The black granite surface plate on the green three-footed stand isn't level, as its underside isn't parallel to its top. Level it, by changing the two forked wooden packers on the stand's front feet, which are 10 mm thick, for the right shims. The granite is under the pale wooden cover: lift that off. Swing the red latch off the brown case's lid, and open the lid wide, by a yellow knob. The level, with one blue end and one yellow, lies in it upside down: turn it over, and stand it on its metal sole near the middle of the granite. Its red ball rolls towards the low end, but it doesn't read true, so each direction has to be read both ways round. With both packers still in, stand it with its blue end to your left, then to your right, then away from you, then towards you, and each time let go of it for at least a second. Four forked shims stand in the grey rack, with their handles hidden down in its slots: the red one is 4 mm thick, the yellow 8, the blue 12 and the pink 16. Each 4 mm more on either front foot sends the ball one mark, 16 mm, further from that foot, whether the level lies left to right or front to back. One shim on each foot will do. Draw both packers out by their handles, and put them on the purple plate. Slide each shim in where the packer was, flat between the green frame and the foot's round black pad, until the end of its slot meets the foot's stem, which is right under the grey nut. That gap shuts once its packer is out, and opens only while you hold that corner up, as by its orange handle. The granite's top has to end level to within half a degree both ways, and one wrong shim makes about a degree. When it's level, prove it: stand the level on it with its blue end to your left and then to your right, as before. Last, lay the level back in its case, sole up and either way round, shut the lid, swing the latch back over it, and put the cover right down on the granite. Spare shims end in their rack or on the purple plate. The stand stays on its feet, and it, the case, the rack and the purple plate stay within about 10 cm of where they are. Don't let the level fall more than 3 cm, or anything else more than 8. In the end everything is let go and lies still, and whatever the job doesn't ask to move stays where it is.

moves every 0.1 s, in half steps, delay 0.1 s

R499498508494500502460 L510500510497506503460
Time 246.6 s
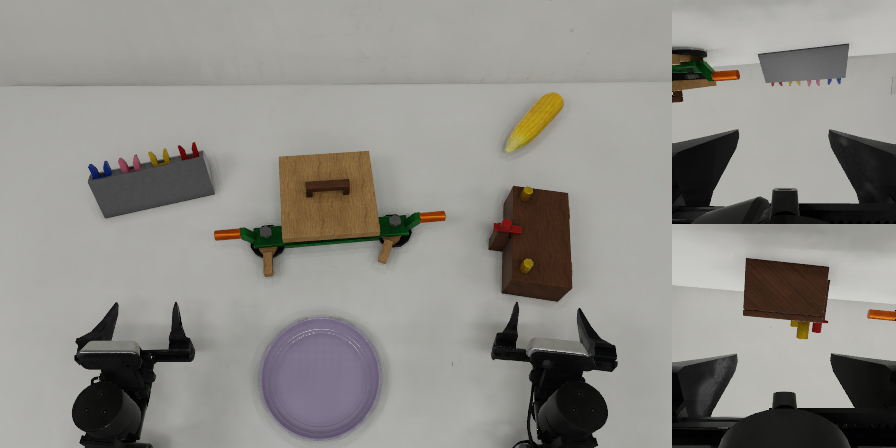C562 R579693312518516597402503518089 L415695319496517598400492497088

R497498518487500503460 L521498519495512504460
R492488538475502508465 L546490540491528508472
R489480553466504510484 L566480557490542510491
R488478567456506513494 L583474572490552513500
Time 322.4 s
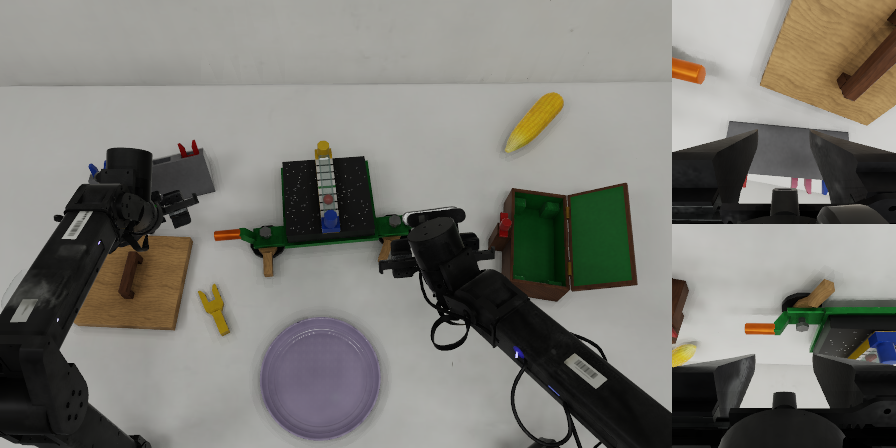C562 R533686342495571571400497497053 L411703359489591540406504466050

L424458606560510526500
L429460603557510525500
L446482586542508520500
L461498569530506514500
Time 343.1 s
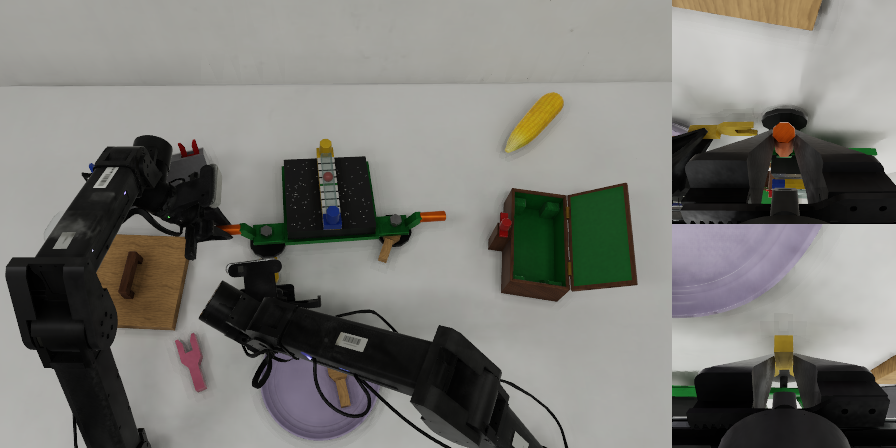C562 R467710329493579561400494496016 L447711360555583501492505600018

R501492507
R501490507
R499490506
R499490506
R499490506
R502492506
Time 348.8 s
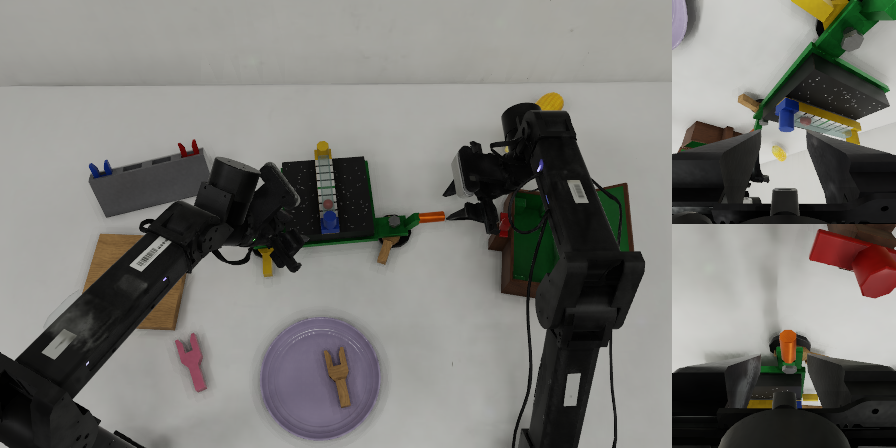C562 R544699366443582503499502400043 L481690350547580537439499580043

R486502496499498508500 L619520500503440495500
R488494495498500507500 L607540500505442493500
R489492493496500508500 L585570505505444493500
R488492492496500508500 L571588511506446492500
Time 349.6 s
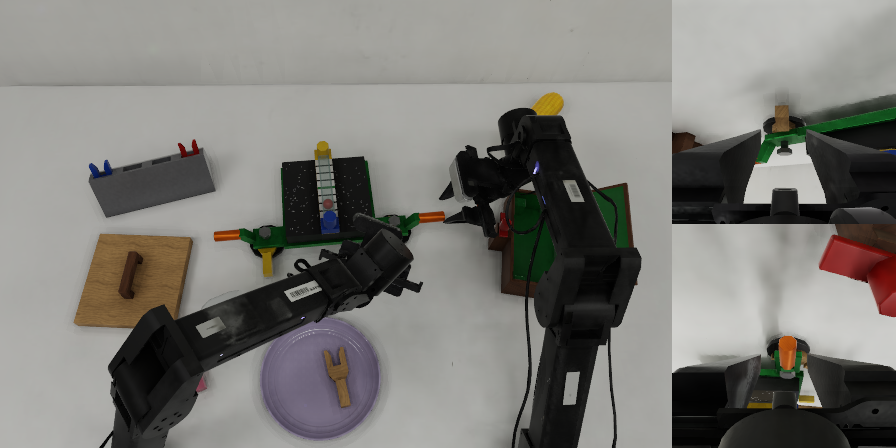C562 R543701366441581502501503400043 L510713346522580556407499538043

R497496497 L508504516507494496500
L506500513506496498500
L505496512506496498500
L503496510506496498500
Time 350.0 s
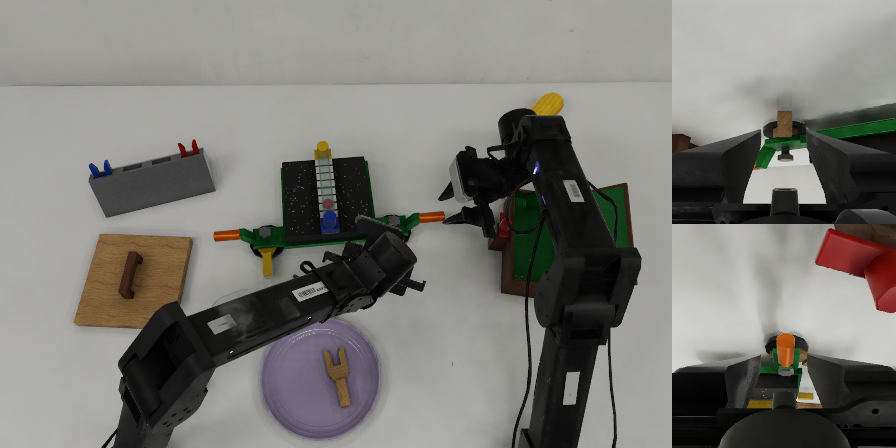C562 R543700366440580501501502400043 L511715347522579557407500536043

L503498510506496498500
L503498510506496498500
L504498507
L501500504
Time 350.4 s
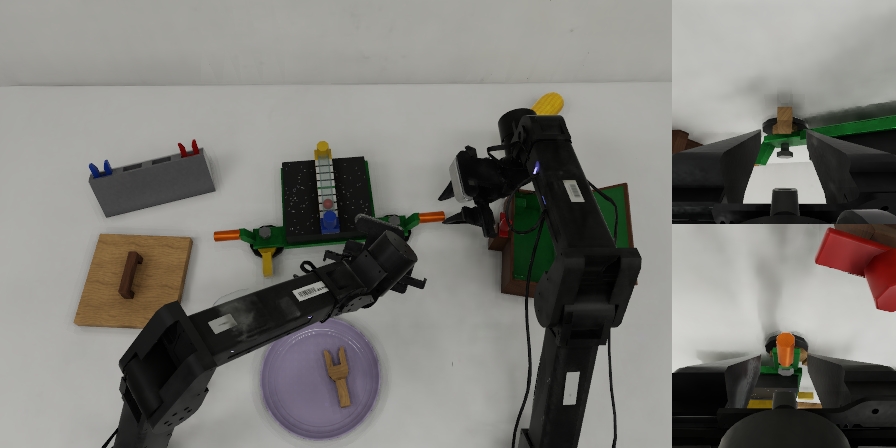C562 R543700366440580501501502400043 L512715348522578559406500535043

hold
hold
hold
hold
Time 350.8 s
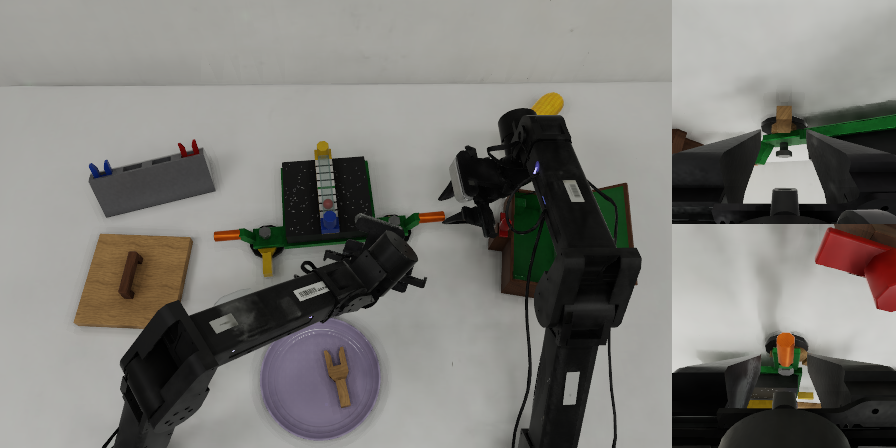C562 R543700366440580501501502400043 L512715348521578559406500534043

R494506499
R489512499
R483522501
R478530502
R480528504
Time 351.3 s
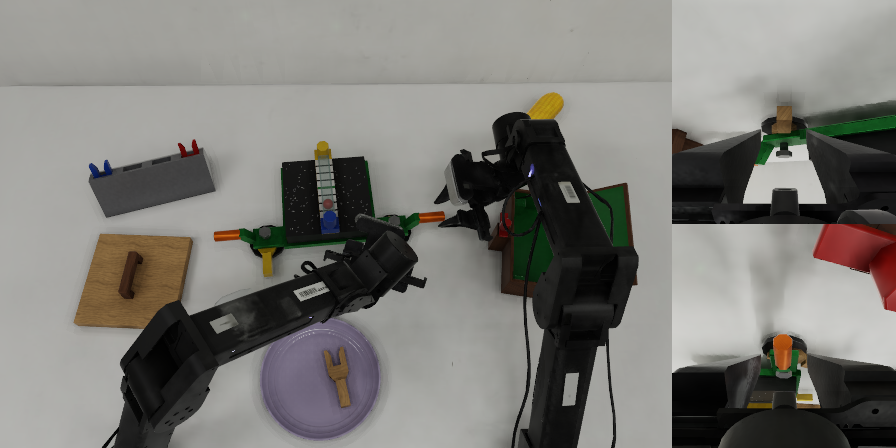C562 R540703365440580500501501400043 L512715348521578559406500534043

R484520506
R491512505
R497510503
R500506503502500499460 L501506504499500498500
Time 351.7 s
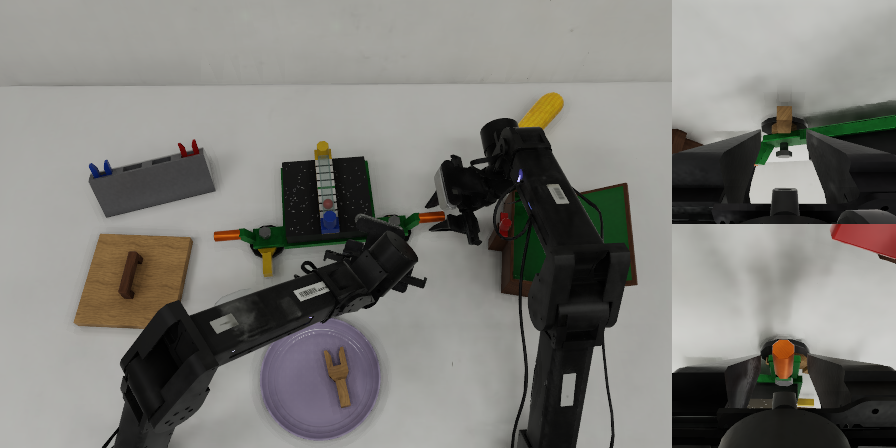C562 R537706365440580500501501400043 L512715348521578559406500534043

R500502503502500499460 L502510512496500495500
R501502502502500499471 L505518519494500492500
R503502503500500500483 L506524523492502491500
R503502503500500500483 L508524519494502492500
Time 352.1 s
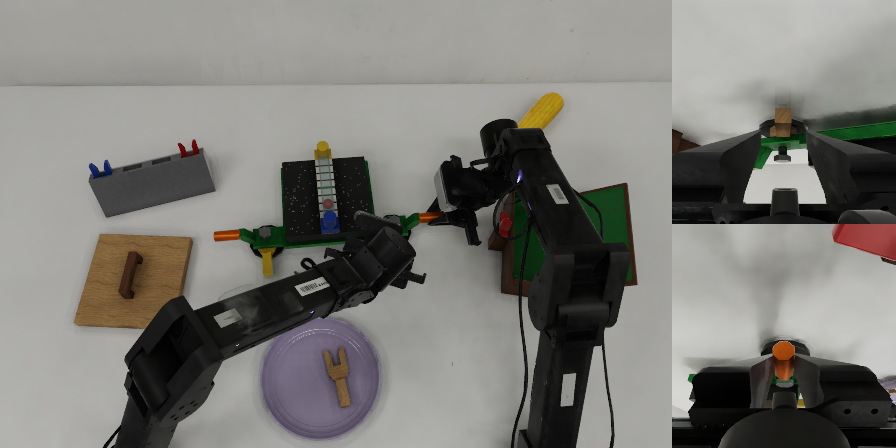C562 R537706365440580501501501400018 L512717351523578558406503534043

R501502502502500499483 L507520515496502495500
R500498503 L508510509
R500496503499500498490 L505506503
R500488503495500494490 L501502502499502498460
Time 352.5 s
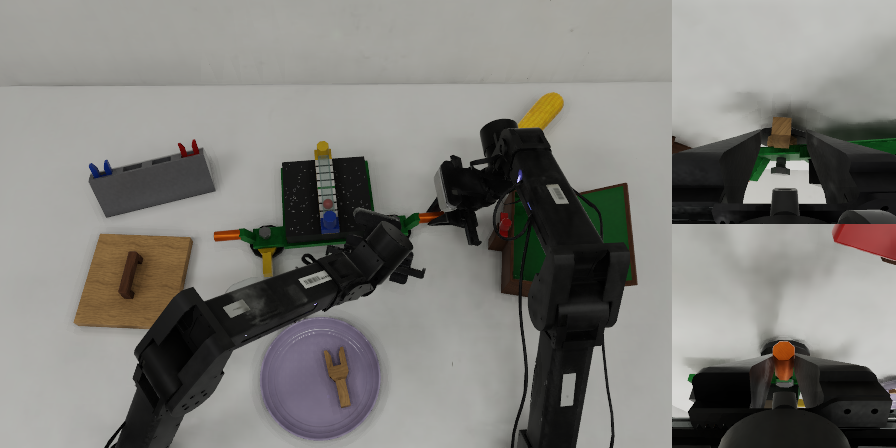C562 R537706365440580500501501400018 L513721353525579557406506534043

R500480503494500492490 L501500502500502500460
R498472504495502494490 L500500500500502500471
R497468505495502494490 L500502500498502501485
R498474504 L500502500498502501485
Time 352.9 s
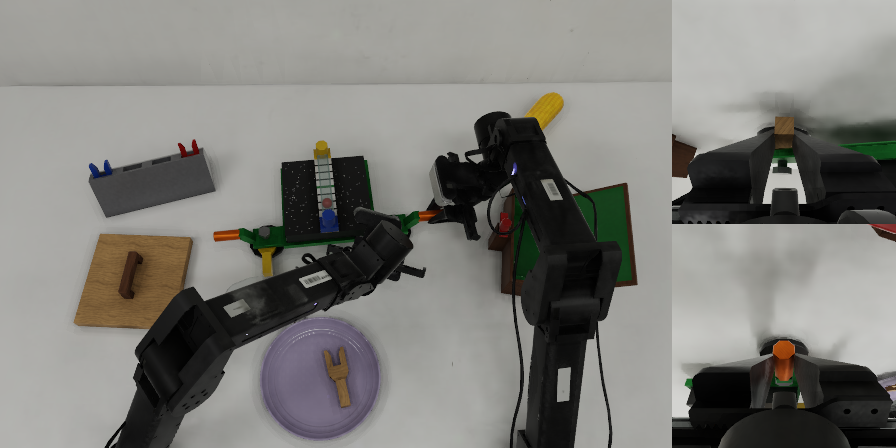C562 R537705366445584496502496400018 L514721353525578557406506534016

R498478504499502498490 L499502498498500501485
R500482503 L495502491
R500486503 L493500482
R500488503 L485498460
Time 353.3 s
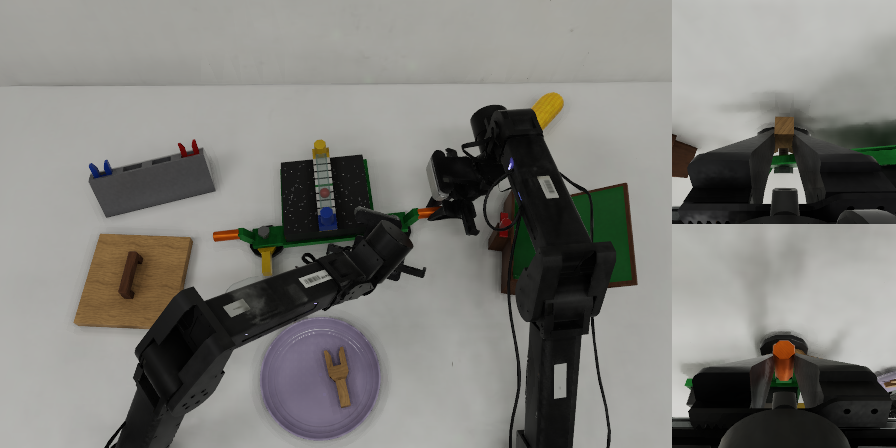C562 R536703366447585495502495400018 L513721353526578557406506534016

R499488506 L479494443
R501488504 L468474430
R500486503 L467454426
R500488503 L456436425503492500490
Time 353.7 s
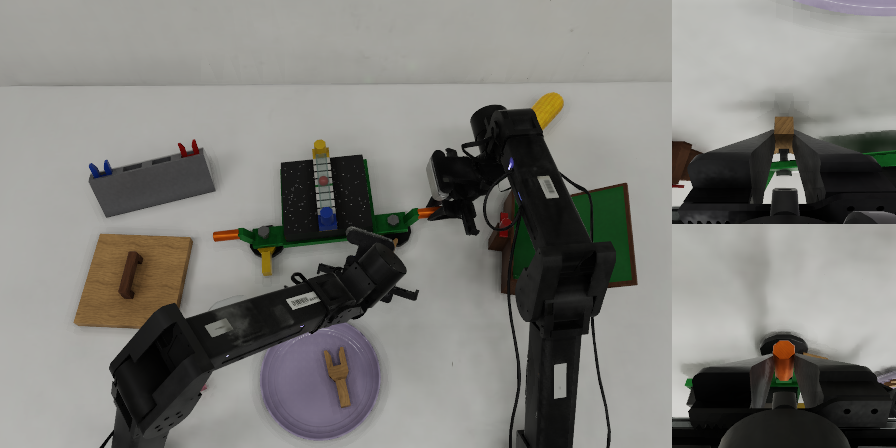C562 R536703366447585494502494400018 L508717340525579555407505535016

R501490504 L445430421504490502490
R500490503 L430456405503488503490
R500490503 L419478396501488504490
R500492503 L416496388502488506490
